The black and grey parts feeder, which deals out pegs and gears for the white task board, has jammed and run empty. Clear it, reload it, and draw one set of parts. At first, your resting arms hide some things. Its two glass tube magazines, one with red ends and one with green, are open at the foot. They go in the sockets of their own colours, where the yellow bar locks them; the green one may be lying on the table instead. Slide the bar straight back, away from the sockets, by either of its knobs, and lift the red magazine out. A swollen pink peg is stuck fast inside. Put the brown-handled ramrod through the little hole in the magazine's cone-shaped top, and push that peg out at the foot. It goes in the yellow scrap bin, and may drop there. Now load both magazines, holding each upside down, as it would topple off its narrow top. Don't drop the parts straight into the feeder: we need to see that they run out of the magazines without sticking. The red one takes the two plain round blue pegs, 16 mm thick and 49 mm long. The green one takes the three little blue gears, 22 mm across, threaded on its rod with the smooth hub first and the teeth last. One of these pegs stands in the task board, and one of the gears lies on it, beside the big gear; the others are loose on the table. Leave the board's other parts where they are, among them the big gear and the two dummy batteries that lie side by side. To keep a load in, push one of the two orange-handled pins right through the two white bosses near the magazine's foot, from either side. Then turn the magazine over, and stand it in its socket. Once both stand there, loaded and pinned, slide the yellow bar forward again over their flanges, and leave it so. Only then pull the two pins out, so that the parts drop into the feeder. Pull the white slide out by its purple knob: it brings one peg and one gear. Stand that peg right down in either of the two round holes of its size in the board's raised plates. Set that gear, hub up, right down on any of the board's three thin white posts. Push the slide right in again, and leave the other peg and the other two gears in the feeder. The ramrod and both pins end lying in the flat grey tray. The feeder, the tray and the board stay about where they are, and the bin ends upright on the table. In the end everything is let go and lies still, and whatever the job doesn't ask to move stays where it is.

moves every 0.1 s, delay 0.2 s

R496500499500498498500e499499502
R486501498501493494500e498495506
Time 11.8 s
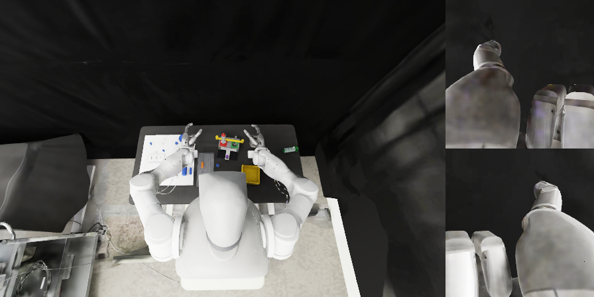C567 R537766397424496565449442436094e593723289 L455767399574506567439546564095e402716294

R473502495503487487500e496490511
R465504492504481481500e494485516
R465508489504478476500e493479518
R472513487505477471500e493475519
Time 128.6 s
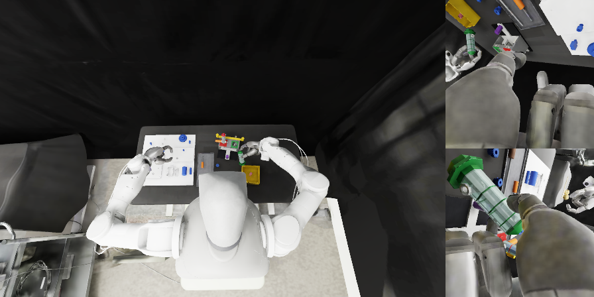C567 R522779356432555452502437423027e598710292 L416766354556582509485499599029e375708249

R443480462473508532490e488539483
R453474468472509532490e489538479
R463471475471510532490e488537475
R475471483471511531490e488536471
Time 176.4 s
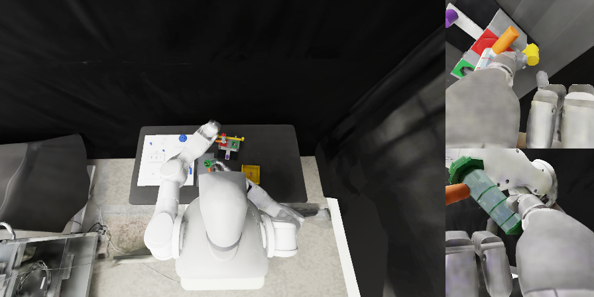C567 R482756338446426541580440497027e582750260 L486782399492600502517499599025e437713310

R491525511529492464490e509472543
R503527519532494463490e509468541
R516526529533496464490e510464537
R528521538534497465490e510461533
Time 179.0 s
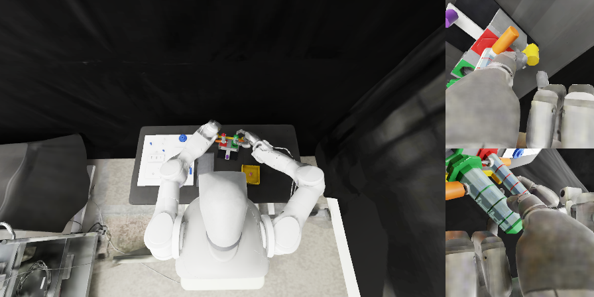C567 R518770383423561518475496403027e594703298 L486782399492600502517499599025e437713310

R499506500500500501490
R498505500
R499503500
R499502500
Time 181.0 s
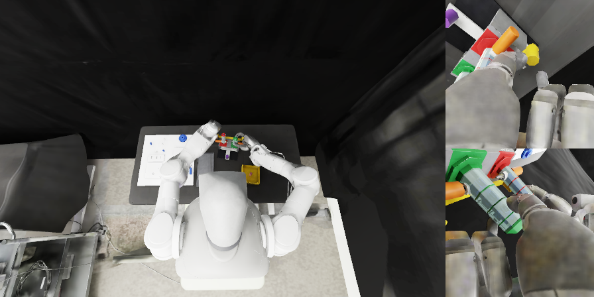C567 R518778383423559523468496405027e591708299 L486782399492600502517499599025e437713310

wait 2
R500500500500500500517
R500500500500500500517
R500500500500500500515
hold
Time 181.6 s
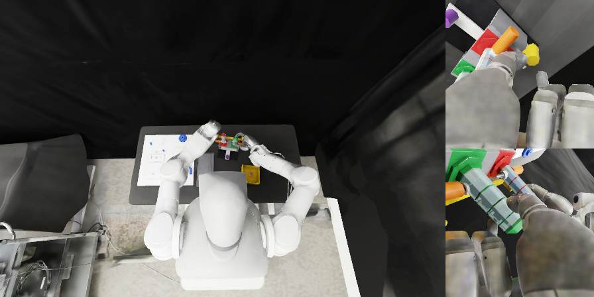C567 R518778384423559524467496406031e591708299 L486782399492600502517499599025e437713310

hold
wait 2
R506500498 L500504500
R511500496 L500508500
R514500496 L500509499
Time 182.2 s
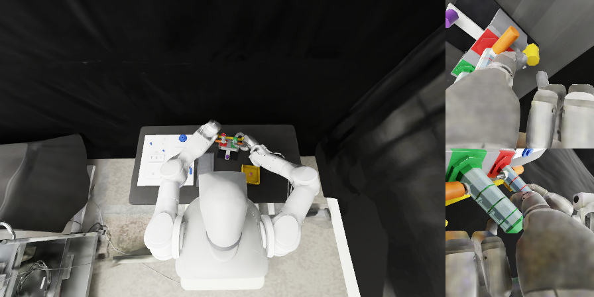C567 R518778383423559524467496406038e592708299 L486783399492600502517499599025e437713310

R514500496 L500509499
R513500496 L500509500
R509500497 L501506500
R504499499 L501504499
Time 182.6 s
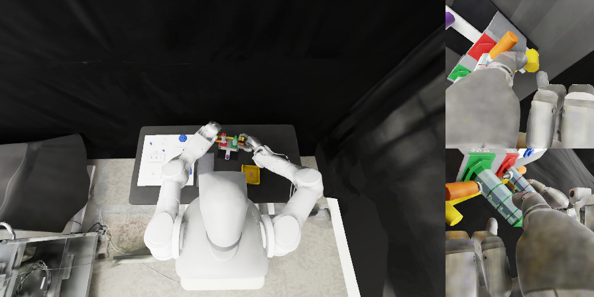C567 R524778381423559524467496406038e595707297 L485786399492600502517499599025e439714309

L500505499
L500504500
hold
L500500500500501499473
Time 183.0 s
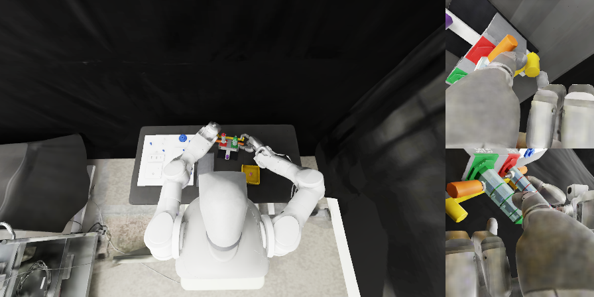C567 R525778381423559524467496406038e596707296 L486788399492600502517499599025e441714309

L500500500500501500473
L499501500500500500486
L499500499500500500486
L499500500500500500486
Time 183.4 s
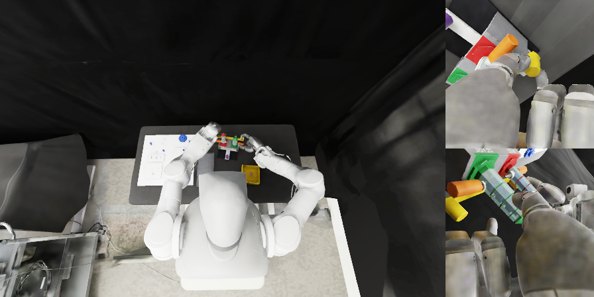C567 R525778381423559524467496406038e596707296 L486788399492600502517499598016e441714309

L499500496
L499500492
L498501495
L499500496
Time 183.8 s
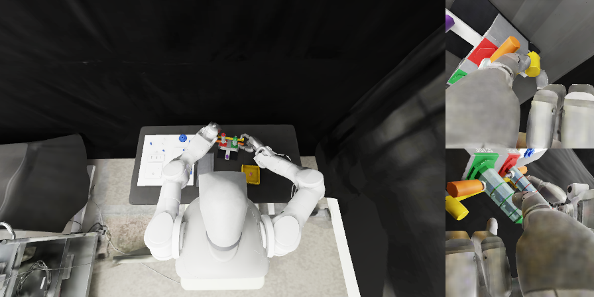C567 R525778381423559524467496406038e596707296 L486788398492600502518499598016e439715309

L499500494
L498500494
L499500496
hold
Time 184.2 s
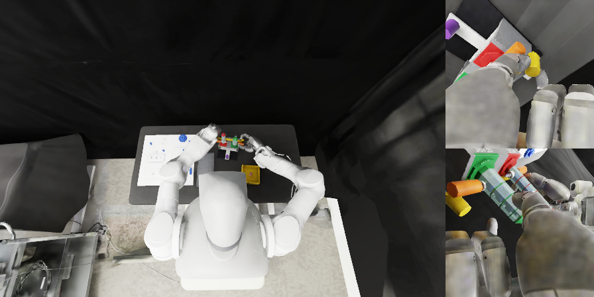C567 R525778381423559524467496406038e596707296 L485788395492600502518499598016e435716308

L500500500500500500514
L500500500500500500509
L500500500500500500507
hold
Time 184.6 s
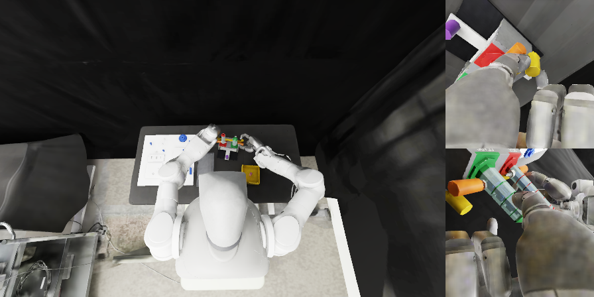C567 R525778381423559524467496406038e596707296 L485788395492600502517499598019e434716308

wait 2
L501498500
L501496500
L499495500
L499495500
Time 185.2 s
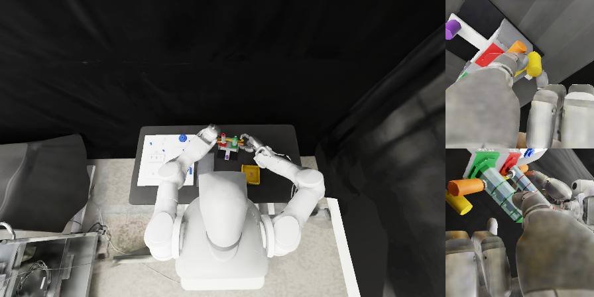C567 R525778381423559524467496406038e596707296 L485788395492600502518499598021e434716308

L499495501
L500496501
L500496500
L500496500
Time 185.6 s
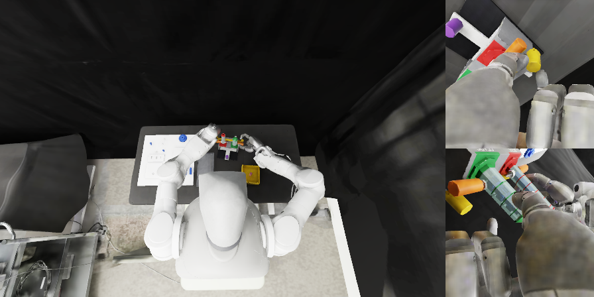C567 R525778381423559524467496406038e596707296 L485786395492600502517499598021e433715308

L499496501
L499496501
L499496501
L500496501
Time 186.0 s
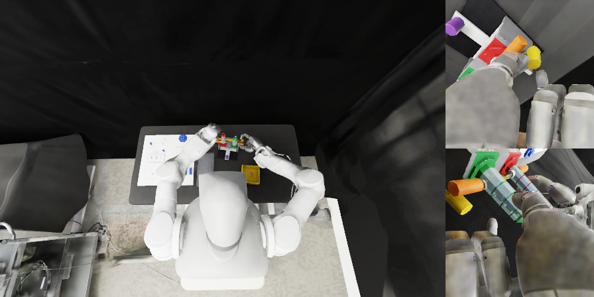C567 R525778381423559524467496406038e596707296 L485785395492600502518499598021e432715308

L500496500
L500496500
L499497501
L499498501
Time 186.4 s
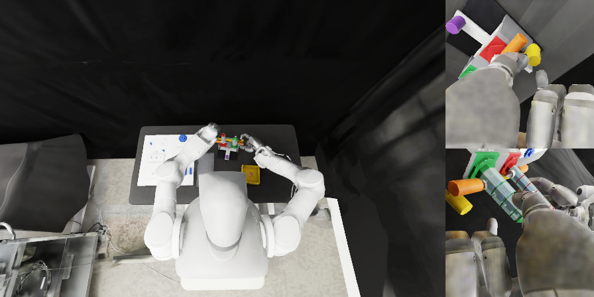C567 R525778381423559524467496406038e596707296 L485783395492600502518499598021e432714308

hold
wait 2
R500500500499501501500e500500500
R503500500497504503500e502502497
R508501499494509507500e506504493
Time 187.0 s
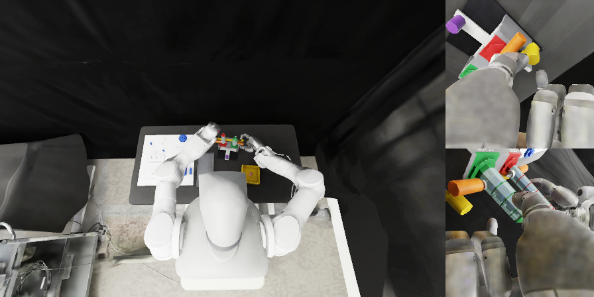C567 R525778381423559524467496406038e596707295 L485782395492600502517499598021e431714308

R512502497491513512500e508506490
R516502496489516514500e511507486
R521503495486519516500e513508483
R525505493483521518500e514507481
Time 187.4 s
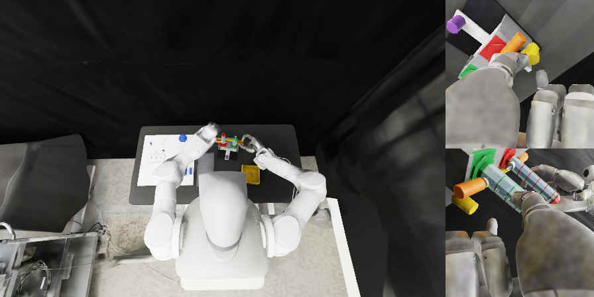C567 R529778381420552530455481413038e599709292 L485782395492600502517499598021e431714308

R528506490482522520500e515506478
R529507486481523521500e515505476
R530507483479523521500e516504474
R529506480479522521500e516501473
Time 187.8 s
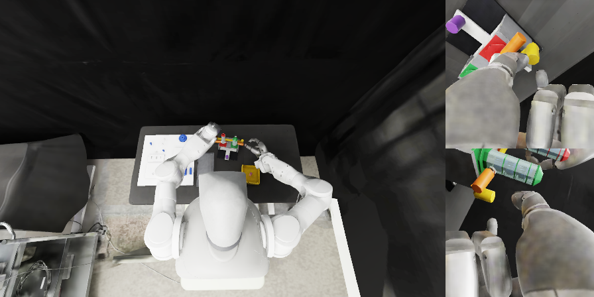C567 R539779377419537545442447439038e605711284 L485782395492600502517499598021e431714308

R527506477479521521500e515499474
R524504475479520520500e514496474
R521501473480518520500e513494475
R516499473481516519500e512493476
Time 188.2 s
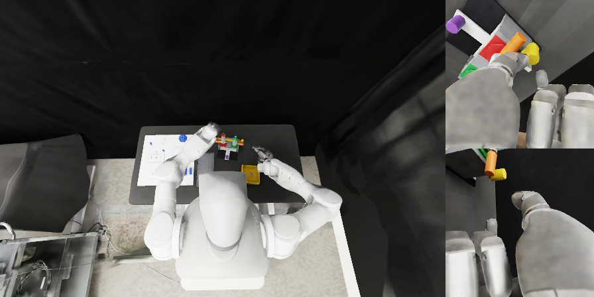C567 R551781369425528560451415479038e611712273 L485782395492600502517499598021e431714308

R512497475483514517500e510492478
R508495476484512516500e509491481
R505494478486510514500e507490483
R503494481489508512500e506491486
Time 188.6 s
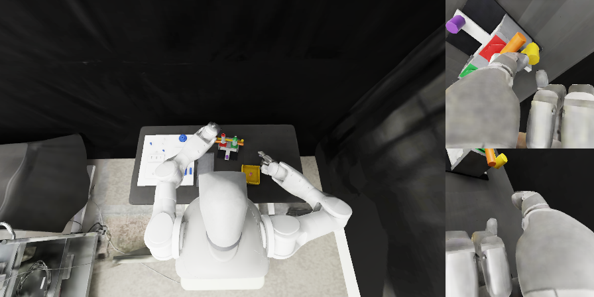C567 R556779358433526569476404512038e615709263 L485782395492600502517499598021e431714308

R502494484491506510500e504492489
R501495488493504507500e503494492
R500498493496502503500e502497496
R500500497e500499499
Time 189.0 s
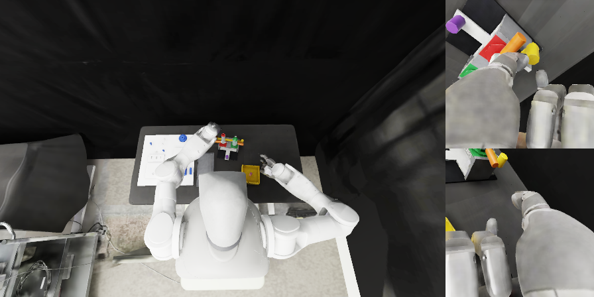C567 R558776351436526572494404529038e618705258 L485782395492600502517499598021e431714308

hold
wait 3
R497501503501501501500e499503502
R492504513503502501500e495512509
R483508524505503501500e490524517
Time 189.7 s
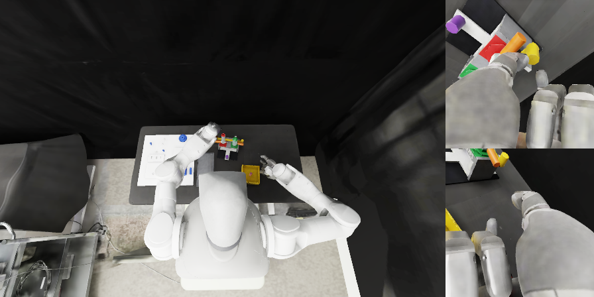C567 R557776350437526573497405531038e618705258 L485782395492600502517499598021e431714308

R475511532507505501500e483534522
R468513536508507502500e476540525
R463515535508509503500e470543524
R460516532507510503500e464544522
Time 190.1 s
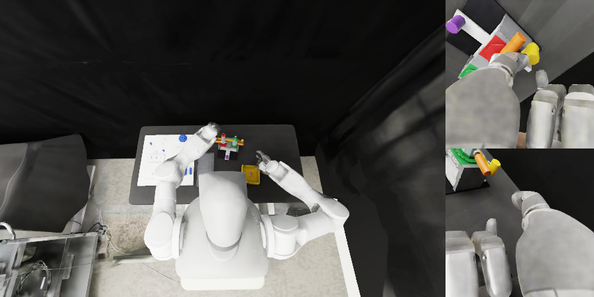C567 R551779362442519579499403522038e612716264 L485782395492600502517499598021e431714308

R459517526505510503500e460542518
R460516519504510503500e460537514
R465514513502509502500e463530510
R474511507501506502500e471521506
